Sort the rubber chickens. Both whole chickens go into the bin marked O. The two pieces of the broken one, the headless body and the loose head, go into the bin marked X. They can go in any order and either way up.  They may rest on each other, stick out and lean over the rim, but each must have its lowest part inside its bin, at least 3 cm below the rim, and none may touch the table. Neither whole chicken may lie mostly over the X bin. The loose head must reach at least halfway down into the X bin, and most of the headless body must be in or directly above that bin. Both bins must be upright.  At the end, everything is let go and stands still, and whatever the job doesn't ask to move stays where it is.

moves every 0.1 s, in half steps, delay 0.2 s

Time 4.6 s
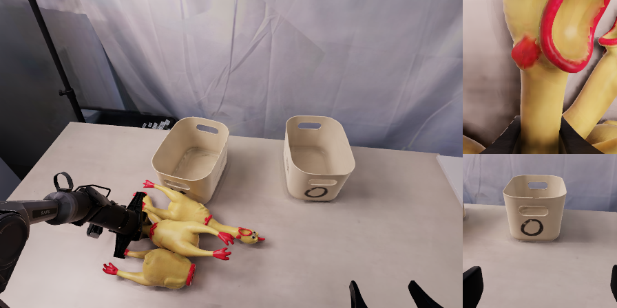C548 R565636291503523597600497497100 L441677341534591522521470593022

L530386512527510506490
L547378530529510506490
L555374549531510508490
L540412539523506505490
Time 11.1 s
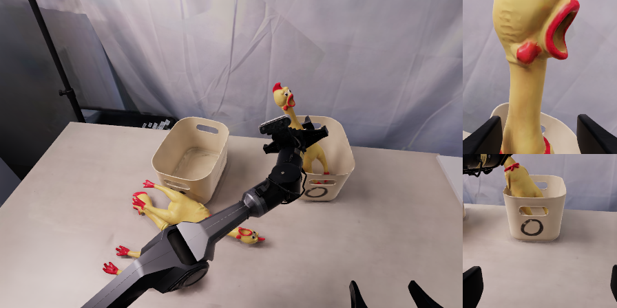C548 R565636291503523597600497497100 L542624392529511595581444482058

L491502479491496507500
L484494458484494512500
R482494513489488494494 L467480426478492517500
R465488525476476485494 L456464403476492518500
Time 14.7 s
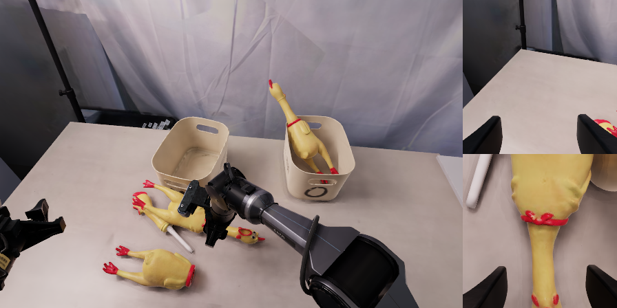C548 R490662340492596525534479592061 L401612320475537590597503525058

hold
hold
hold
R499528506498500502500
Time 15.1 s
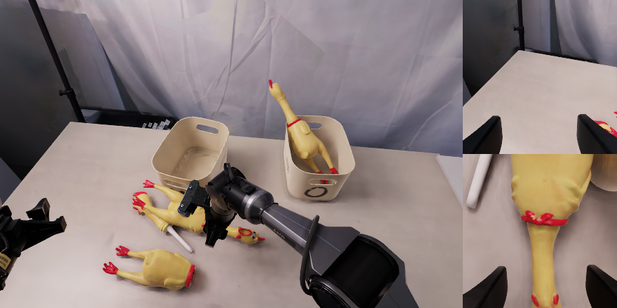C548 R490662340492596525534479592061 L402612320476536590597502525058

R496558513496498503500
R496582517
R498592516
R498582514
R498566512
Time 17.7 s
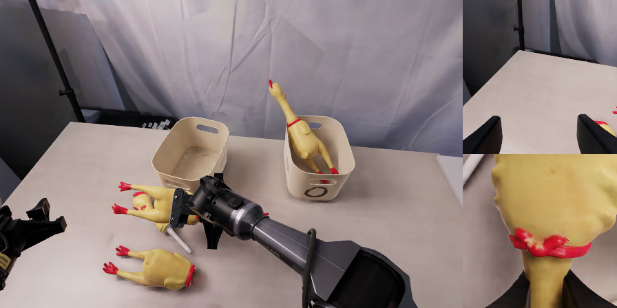C548 R489653340502590543509457590019 L402612320476536590597502525058

R498490502
R498496500
hold
hold
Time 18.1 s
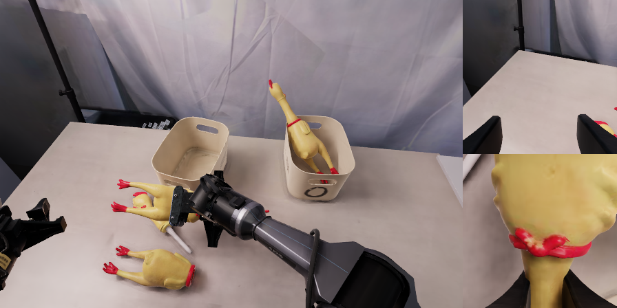C548 R489651341502590544509456589019 L402612320476536590597502525058

hold
R511468506506500497490
R522436513513498494490
R538404527521496491490
R550388541525496488490
R565384557528498484490
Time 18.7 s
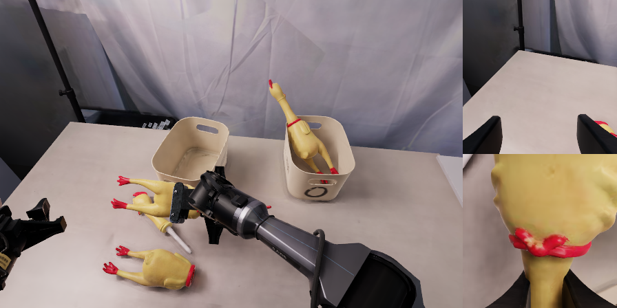C548 R490646342503588548508452587019 L402612320476536590597502525058

R576386568530500482490
R583390575529502480490
R584392579529504480490
R587394583531504479490
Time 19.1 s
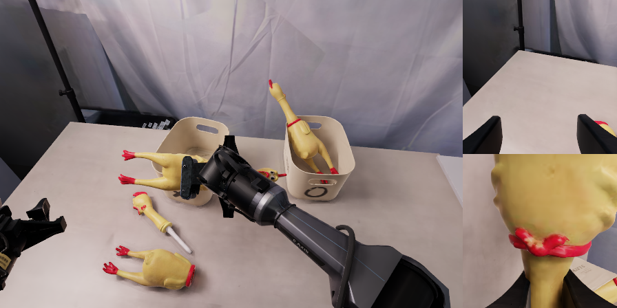C548 R499626351508579561503438579019 L402612320476536590597502525058

R587396583531504479490
R587402585531506477490
R585404585531506477490
R587410586531506475490
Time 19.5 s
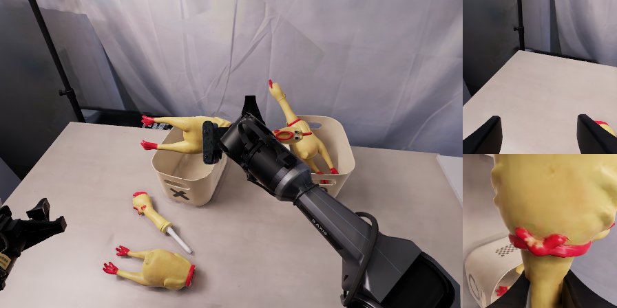C548 R512607364516565574498425566019 L402612320476536590597502525058

R589414586529506476490
R591412586531504475490
R593412586533504475490
R599416583533504473490
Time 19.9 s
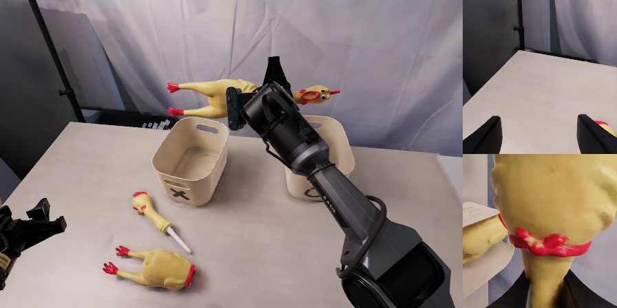C548 R526591377525549583491415552019 L402612320476536590597502525058

R603418582532504471490
R611428581529504465490
R615436581529504462490
R620462578520502455490
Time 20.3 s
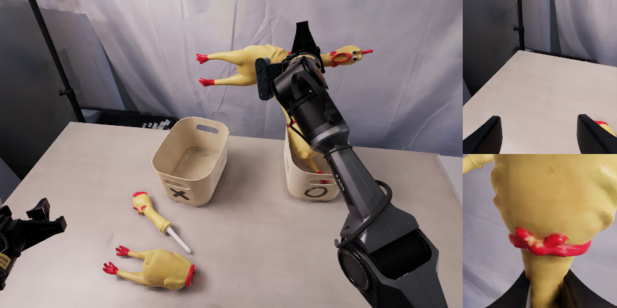C548 R543576390533530590481409537019 L402612320476536590597502525058

R622482573511502448490
R614508562496500444490
R605526554488500443490
R593542545480498444490
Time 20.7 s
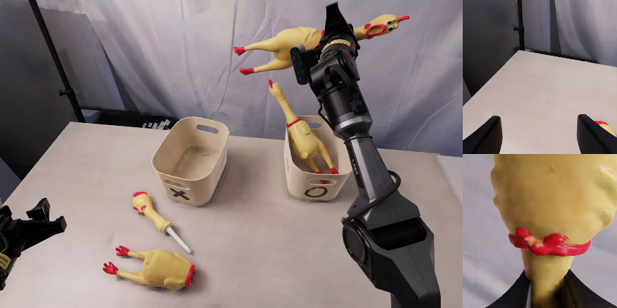C548 R563569402539512591461413529019 L402612320476536590597502525058

R585552542476496447490
R577568542472496447490
R572580540468498448490
R561598542465498451490
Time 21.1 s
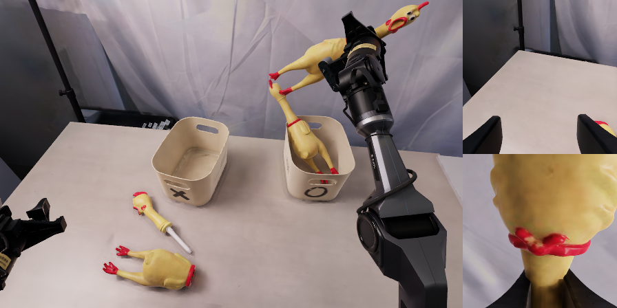C548 R580574407543509590437431536019 L402612320476536590597502525058

R551612543463500453490
R518632544465502465490
R488646544466504475490
R471650537468506490490
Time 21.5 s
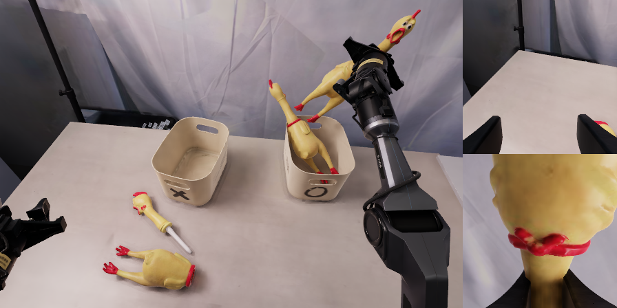C548 R589588413545514588423457547019 L402612320476536590597502525058

R460666530463508495490
R465678521458508500490
R473672512458508502490
R490622499468508505490
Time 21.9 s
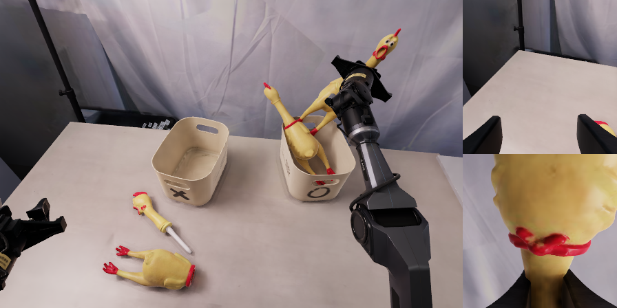C548 R587603416550521584423465554019 L402612320476536590597502525058

R499590492475508506490
R501586494477506505490
R501582496478504503490
R500578498480502501490
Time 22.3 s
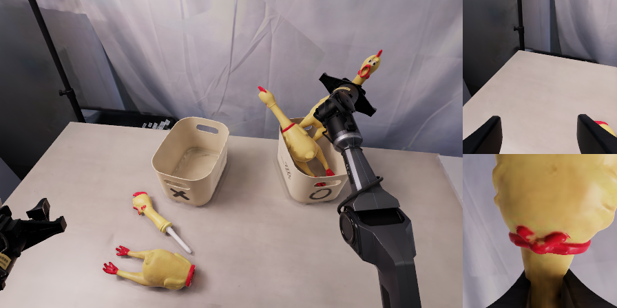C548 R585614417552529580426469559019 L402612320476536590597502525058

R500578498480502501490
R500576500480502499490
R502578500480502499490
R500572500480502499490
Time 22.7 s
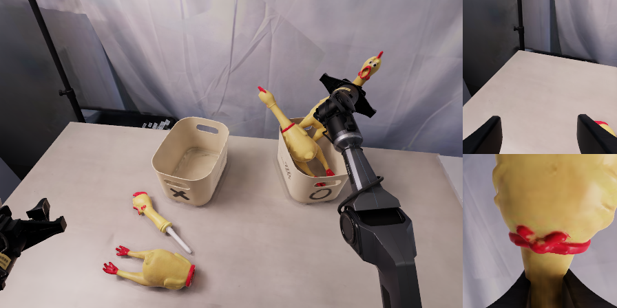C548 R585614416552530580427468560018 L402612320476536590597502525058

R500570500482502499490
R506532499492502499490
R512496496502502502490
R521496495
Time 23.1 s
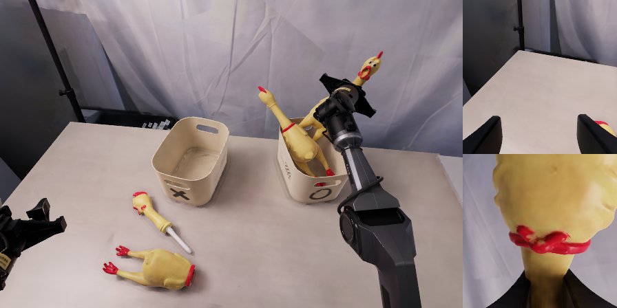C548 R585614416552531580427468560018 L402612320476536590597502525058

R527498494500504500490
R524498497
R530496496500504498490
R536496495
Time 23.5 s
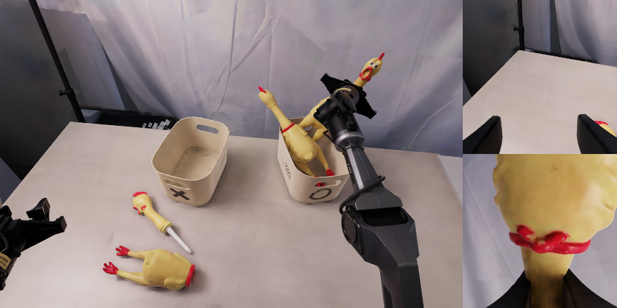C548 R585615416552531579428467561018 L402612320476536590597502525058

R540496494500506498490
R540494494500506498490
R542494494500508498490
R544494494500508498490
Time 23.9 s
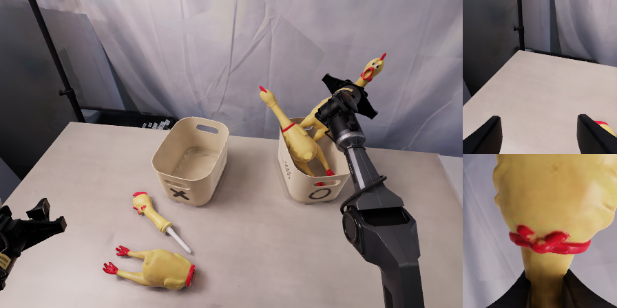C548 R586615415552532579428466561018 L402612320476536590597502525058

R542494494499506496490
R536492495499506496490
R532492495
R528492496
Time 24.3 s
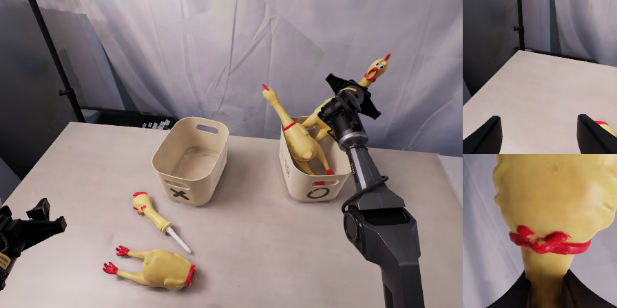C548 R589615415554532578430466562018 L402612320476536590597502525058

R526492496
R525492494
R525492494
R523494495
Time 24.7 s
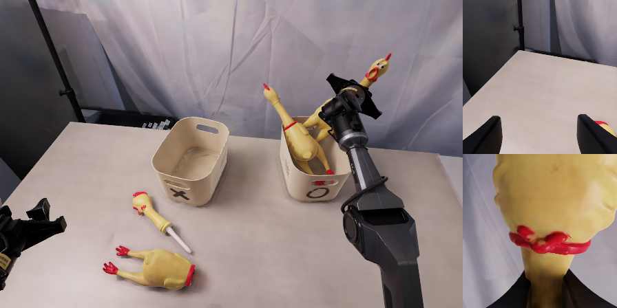C548 R589615415554532578430466563018 L402612320476536590597502525058

R518494497
R510494499
R502494500
R496496501
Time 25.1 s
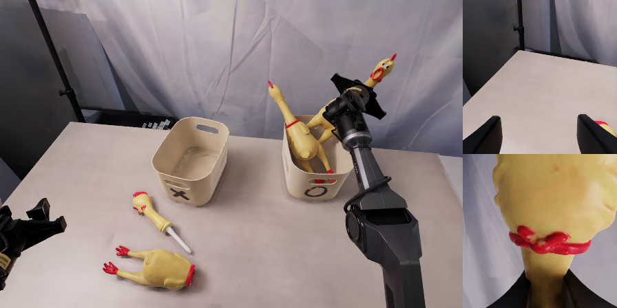C548 R593615414556532577431467564018 L402612320476536590597502525058

R496496501
R496496501
R494496501
R494496501
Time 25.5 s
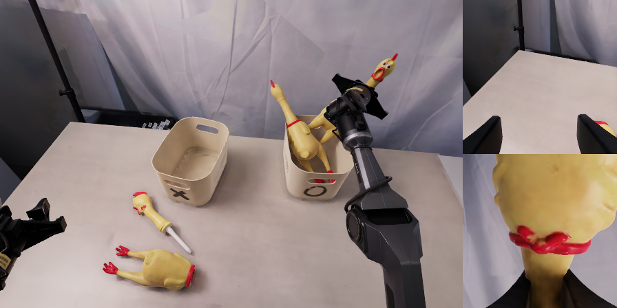C548 R593615414556532576431468565018 L402612320476536590597502525058

R494496501
R494496503
R494496503
R494496503
R496496501
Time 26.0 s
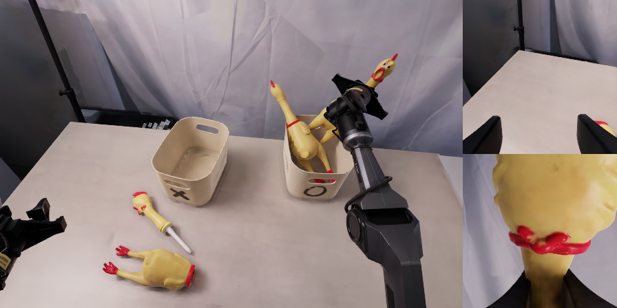C548 R593615414556532576431468565018 L402612320476536590597502525058

R496496501
R496498501
R496498501
R496496501
R496496501
R486482502505498491490
R474468504508498483490
R476440501510496472490
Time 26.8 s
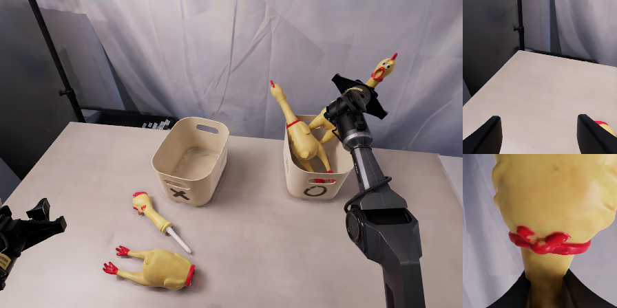C548 R593615414556532576430468565018 L402612320476536590597502525058

R480414499515496465490
R496390488516494467490
R513370476516494471490
R512366456511494478490
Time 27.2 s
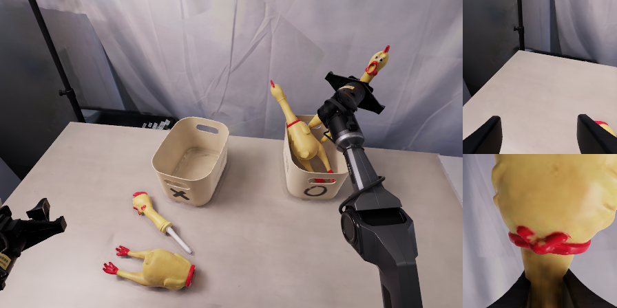C548 R589609415558522578426476562018 L402612320476536590597502525058

R506370441506494483490
R490398429495494482490
R477424424489494481490
R473450435488494484490
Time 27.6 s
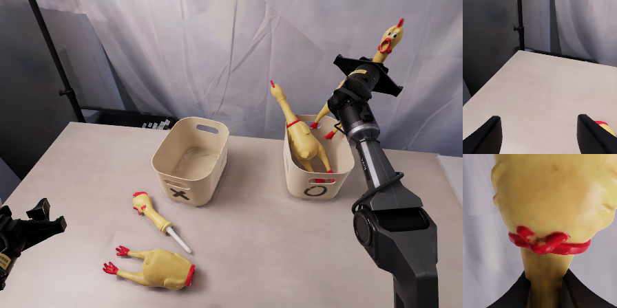C548 R590590408558513581422481559018 L402612320476536590597502525058

R463476439488492484490
R461494441488490484490
R466500448488492486490
R471506464495492491490
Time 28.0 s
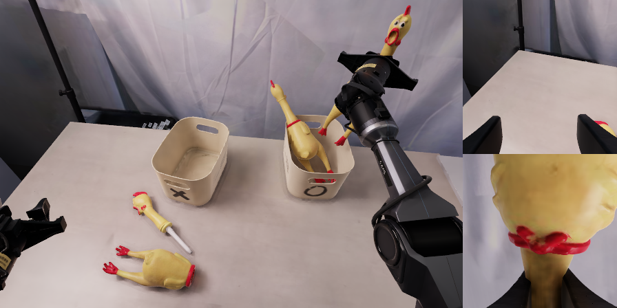C548 R587583397556515581419492558018 L402612320476536590597502525058

R474510475497492494490
R479514483499494494490
R482512488499494496490
R484508490501494496490
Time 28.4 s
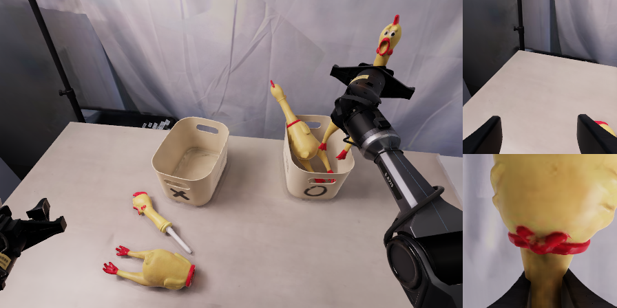C548 R582586391554517582417499555018 L402612320476536590597502525058

R486502490501494496490
R486500490
R488500490
R489502492502496498490
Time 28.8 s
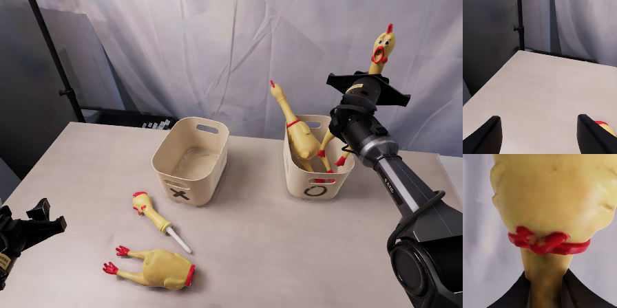C548 R580589390553517583416500554018 L402612320476536590597502525058

R491500493
R493494495
R495490497
R495488497
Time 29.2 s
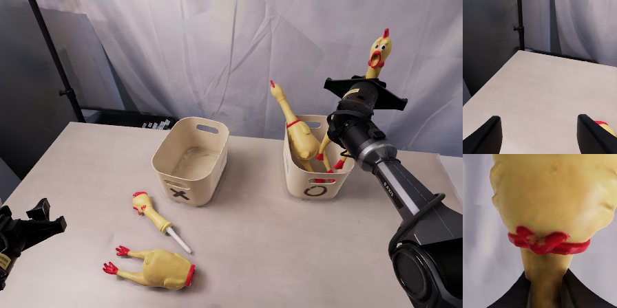C548 R579591389552517584415501553018 L402612320476536590597502525058

R495488497
R497488496
R497492496
R498496498
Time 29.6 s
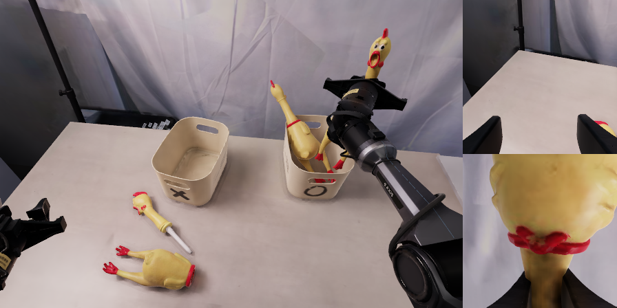C548 R578591389552517584415501552018 L402612320476536590597502525058

hold
hold
hold
R502528500498502502490
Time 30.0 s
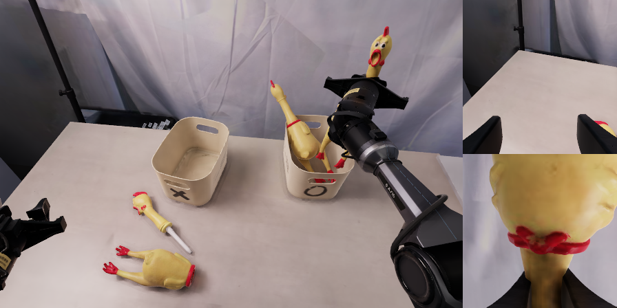C548 R578590389551516584415501552018 L402612320476536590597502525058

R502558500497504505490
R506580499497510508490
R512590500500514512490
R514578500499514510490
R522576487502520516490
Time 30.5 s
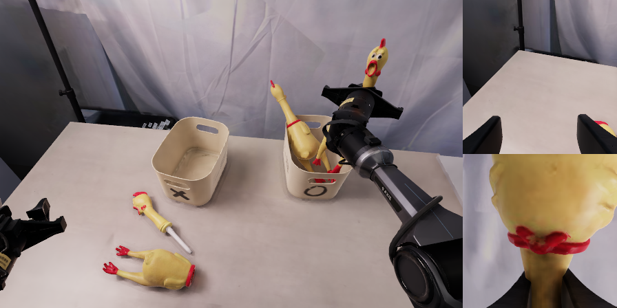C548 R578597388552518583415498553018 L402612320476536590597502525058

R525568476505522520490
R527556474507522519490
R520552481504520514490
R514546486501518510490
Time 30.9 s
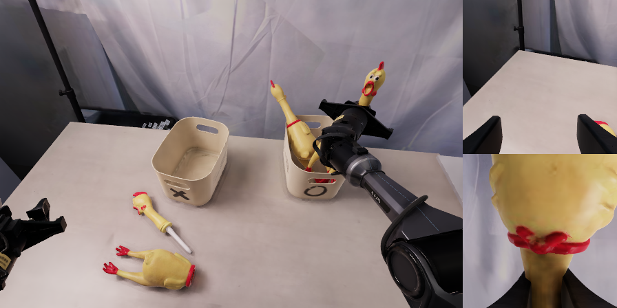C548 R580609386556522580420490559018 L402612320476536590597502525058

R511544490501516506490
R509540491499514506490
R509534491499512504490
R509526493498510502490
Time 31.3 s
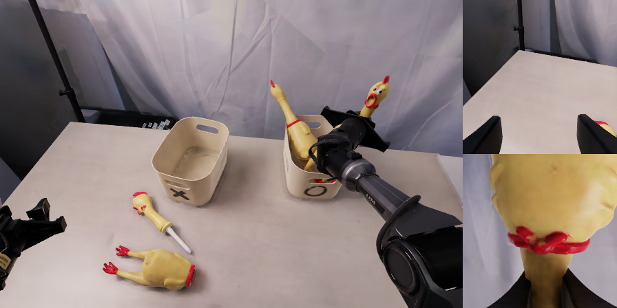C548 R581615384561524576426484565018 L402612320476536590597502525058

R511524490501510504490
R512526488501512504490
R514526484501514504490
R514524484500514502490
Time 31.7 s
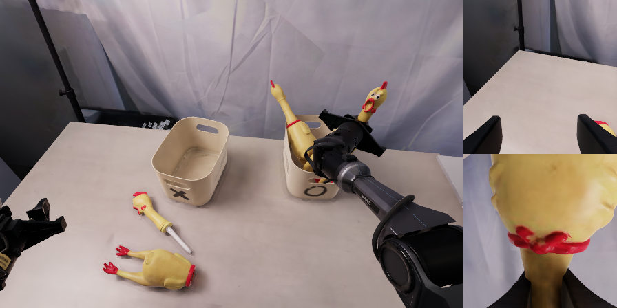C548 R581618384562525575427482566018 L402612320476536590597502525058

R512520488500512500490
R511514492498510500490
R509512495498508500490
R507510495498506498490
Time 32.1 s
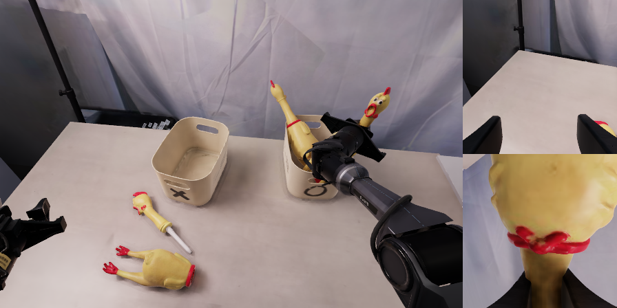C548 R582620382565525572431480569018 L402612320476536590597502525058

R507508495498506498490
R509508495498506498490
R508508497
R504504497
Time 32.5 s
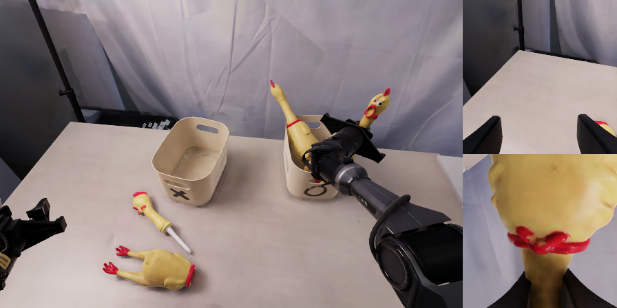C548 R582620382565526571431480570018 L402612320476536590597502525058

R502504500
R502504500
hold
hold
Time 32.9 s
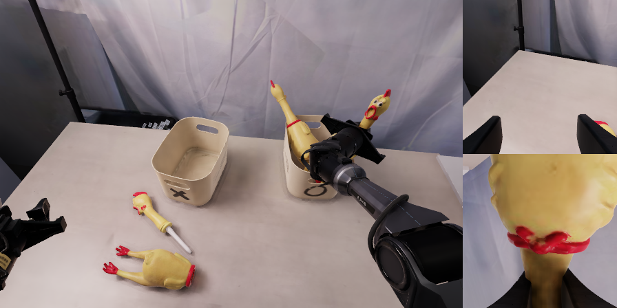C548 R583620381566525570432480571018 L402612320476536590597502525058

R500502502500500500540
R500502502500500500540
R500502500500500500533
R500500500500500500512
hold
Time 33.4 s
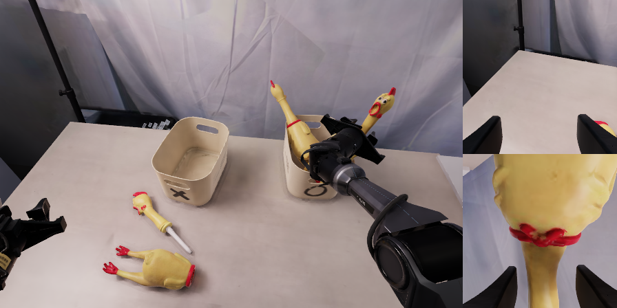C548 R583621381567526570433481571051 L402612320476536590597502525058

hold
hold
hold
R481490480506502511500 L513510508494512511500
